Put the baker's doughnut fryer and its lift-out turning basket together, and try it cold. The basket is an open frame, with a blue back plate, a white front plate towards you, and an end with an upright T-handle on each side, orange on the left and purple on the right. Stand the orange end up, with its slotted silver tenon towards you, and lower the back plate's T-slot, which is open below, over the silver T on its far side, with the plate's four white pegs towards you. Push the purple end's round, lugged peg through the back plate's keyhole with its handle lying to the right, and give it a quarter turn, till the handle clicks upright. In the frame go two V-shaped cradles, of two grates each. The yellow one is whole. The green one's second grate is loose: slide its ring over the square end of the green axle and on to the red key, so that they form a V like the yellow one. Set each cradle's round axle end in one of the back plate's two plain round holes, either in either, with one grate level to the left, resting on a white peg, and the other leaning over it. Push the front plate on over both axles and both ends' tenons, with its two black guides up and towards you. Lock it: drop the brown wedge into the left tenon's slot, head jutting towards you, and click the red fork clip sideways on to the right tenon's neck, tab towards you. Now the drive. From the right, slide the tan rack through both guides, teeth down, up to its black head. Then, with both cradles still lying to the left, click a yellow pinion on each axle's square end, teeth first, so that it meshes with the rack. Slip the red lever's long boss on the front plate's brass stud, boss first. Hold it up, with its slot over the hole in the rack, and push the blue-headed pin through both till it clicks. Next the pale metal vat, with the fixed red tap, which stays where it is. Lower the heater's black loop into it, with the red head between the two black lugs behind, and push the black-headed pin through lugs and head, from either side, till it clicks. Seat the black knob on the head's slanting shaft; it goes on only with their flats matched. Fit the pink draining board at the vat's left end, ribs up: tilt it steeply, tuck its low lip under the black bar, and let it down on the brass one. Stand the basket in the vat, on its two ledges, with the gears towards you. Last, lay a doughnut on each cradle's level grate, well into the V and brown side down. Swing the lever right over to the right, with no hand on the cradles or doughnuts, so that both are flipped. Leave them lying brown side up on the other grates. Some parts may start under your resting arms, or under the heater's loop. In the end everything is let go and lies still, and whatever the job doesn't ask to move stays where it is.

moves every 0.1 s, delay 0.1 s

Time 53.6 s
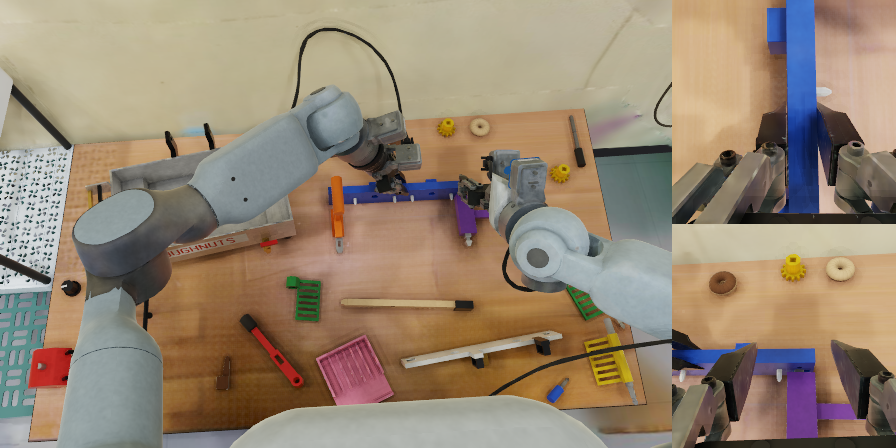C568 R566710362492571570599501510060e643632258 L537734365550587503506499400016e437650301

R532513495498476497518
R540514495498472496507
R537512496498469496500
R538513497498469496500
R537512498498469496500
